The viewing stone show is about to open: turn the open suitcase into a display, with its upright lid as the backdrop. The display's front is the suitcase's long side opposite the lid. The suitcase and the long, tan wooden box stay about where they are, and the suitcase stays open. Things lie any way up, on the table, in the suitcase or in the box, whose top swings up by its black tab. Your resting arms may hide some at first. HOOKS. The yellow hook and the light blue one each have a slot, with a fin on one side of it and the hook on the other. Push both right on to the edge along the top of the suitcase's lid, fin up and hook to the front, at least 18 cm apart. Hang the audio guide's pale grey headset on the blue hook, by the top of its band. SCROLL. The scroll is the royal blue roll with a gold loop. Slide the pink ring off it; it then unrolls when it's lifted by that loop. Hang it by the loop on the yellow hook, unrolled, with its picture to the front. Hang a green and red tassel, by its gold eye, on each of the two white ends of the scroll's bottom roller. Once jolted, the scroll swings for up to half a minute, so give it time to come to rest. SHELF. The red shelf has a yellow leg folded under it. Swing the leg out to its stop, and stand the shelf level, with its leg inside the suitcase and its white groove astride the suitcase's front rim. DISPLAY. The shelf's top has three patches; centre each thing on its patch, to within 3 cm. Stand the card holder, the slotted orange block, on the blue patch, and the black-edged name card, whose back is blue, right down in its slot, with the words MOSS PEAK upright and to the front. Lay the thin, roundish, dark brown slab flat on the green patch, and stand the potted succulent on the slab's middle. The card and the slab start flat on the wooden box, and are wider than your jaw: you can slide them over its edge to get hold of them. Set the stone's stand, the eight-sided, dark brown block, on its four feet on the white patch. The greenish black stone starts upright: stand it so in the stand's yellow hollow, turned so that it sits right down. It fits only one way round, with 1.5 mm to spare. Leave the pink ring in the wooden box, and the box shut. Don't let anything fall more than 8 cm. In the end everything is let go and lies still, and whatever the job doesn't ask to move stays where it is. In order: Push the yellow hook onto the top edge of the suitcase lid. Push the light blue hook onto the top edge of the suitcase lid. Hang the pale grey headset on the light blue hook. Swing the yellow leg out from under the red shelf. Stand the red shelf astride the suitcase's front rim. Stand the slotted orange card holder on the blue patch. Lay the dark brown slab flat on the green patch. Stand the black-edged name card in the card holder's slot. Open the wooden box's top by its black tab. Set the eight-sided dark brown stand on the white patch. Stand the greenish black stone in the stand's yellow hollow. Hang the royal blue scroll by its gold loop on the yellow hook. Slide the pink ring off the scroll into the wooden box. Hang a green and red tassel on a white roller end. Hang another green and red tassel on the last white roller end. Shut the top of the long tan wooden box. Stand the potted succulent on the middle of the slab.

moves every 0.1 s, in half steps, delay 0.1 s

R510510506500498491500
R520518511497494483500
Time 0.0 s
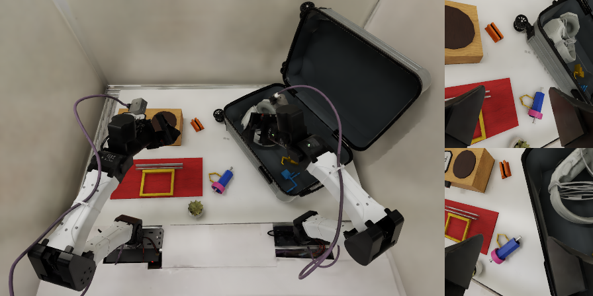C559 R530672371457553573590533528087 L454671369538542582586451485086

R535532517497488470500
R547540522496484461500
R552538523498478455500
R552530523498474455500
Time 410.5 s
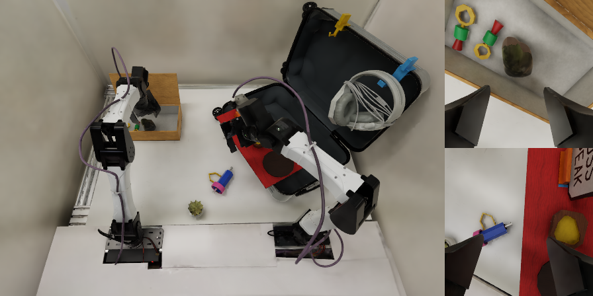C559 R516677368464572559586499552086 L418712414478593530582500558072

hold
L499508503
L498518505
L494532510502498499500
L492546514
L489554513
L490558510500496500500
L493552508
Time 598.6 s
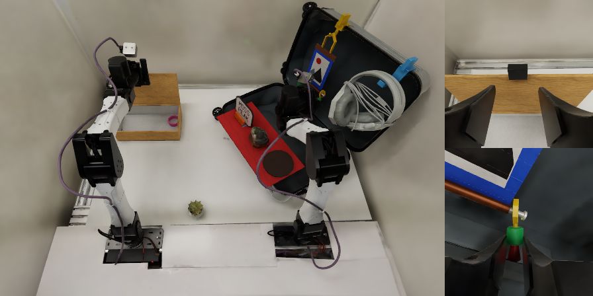C559 R600683417584506554549452427020 L415671443497528596600500503058

R500502500497500499523
hold
hold
hold
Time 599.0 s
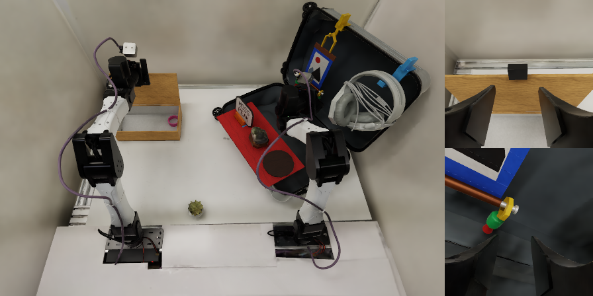C559 R600683417584506554549452428043 L415671443497528596600500503058

hold
R490498494
R481498488
R470498480
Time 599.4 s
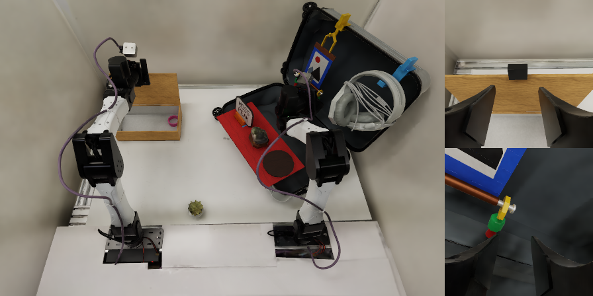C559 R599684417584506554550451429043 L415671443497528596600500503058

R466496473
R471496466
R487492468
R493486467504506502500
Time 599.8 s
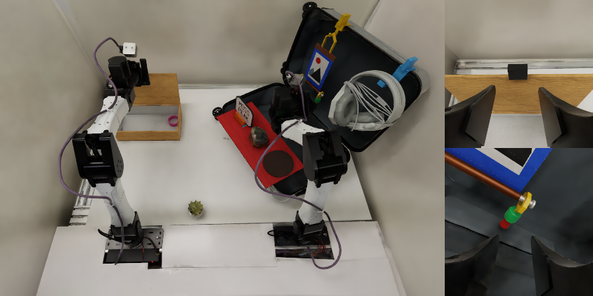C559 R593686416582507556551448432043 L415671443497528596600500503058

R497482470506506503500
R493480467506506503500
R489482469508506502500
R489486469506506503500
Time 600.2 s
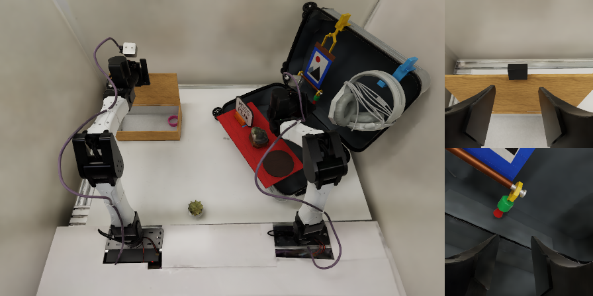C559 R591685414582507556551448431043 L415671443497528596600500503058

R492486470506506503500
R497486474506506503500
R502484476508506502500
R506486478508506502500
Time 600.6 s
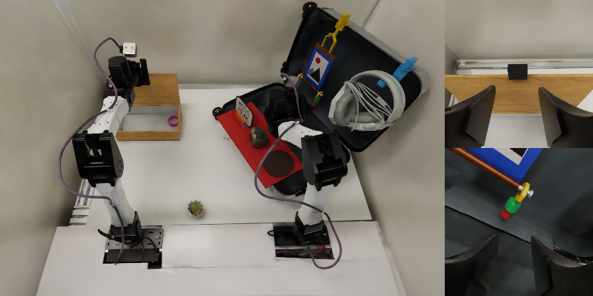C559 R589685413582507556551448431043 L415671443497528596600500503058

R507486480508506502500
R506482483508506502500
R506482483508506502500
R506482485508506502500
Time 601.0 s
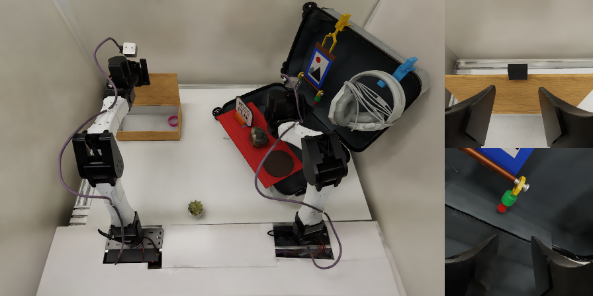C559 R590684412583507555550448431043 L415671443497528596600500503058

R503488489505504502500
R502498495
R500504500
R499504503
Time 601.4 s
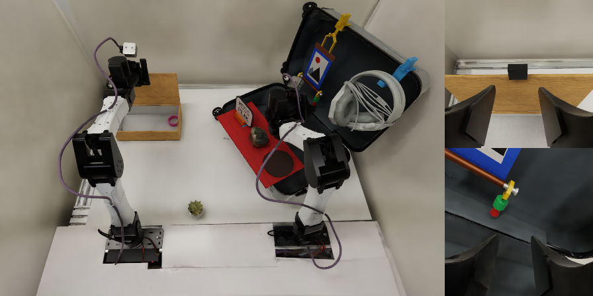C559 R590683410584506554549450428043 L415671443497528596600500503058

hold
hold
hold
hold
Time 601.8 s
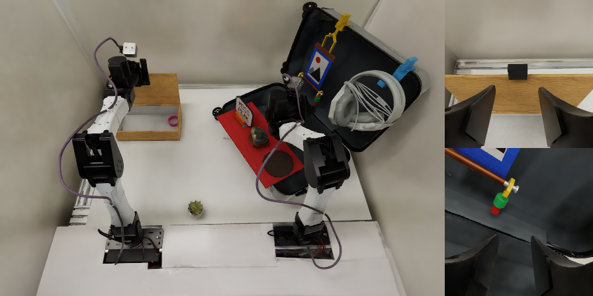C559 R590683410584506554549450428043 L415671443497528596600500503058

hold
hold
hold
hold
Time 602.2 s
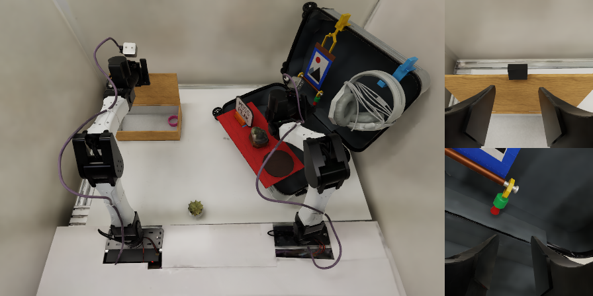C559 R590683410584506554549451428043 L415671443497528596600500503058

hold
hold
hold
hold
hold
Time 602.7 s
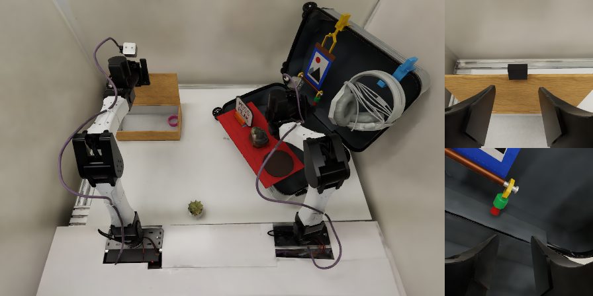C559 R590682410584506554549451428043 L415671443497528596600500503058

hold
hold
hold
hold
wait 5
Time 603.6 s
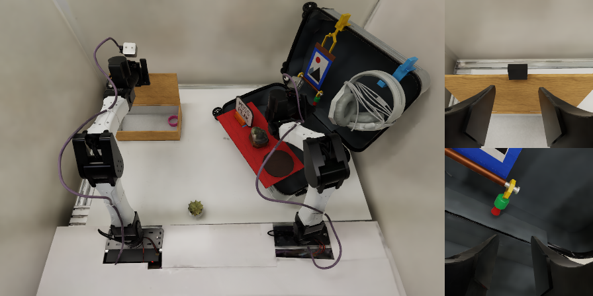C559 R590683410584506554550451428043 L415672443497528596600500503058

hold
L499504507
L501508513
L499514526
L497516536
L498508533
L500496532
L498486529
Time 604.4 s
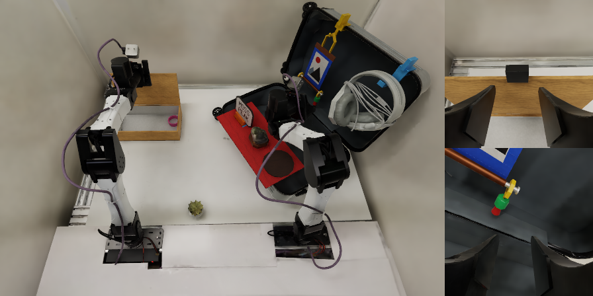C559 R590683410584506554550451428043 L415677446497530595600500503058

L497482531506500499500
L498488524
L500496521
L500498521
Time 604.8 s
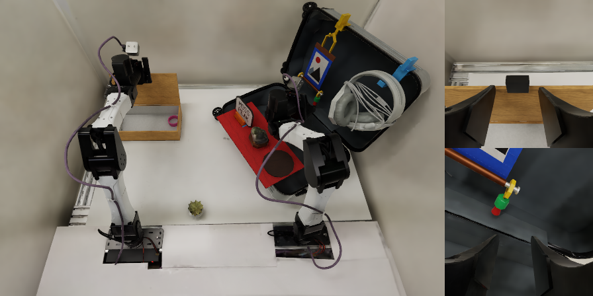C559 R590683410584506554550451428043 L415676450497528596600500503058

L499498523
L499498526
L499498519
L500498512
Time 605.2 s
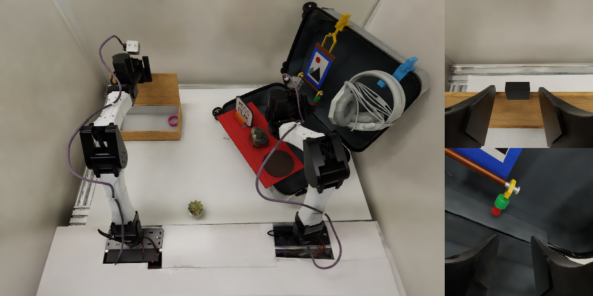C559 R590683410584506554550451428043 L415676453497528596600500503058

L499496507
L499494507
L499494507
L499492507
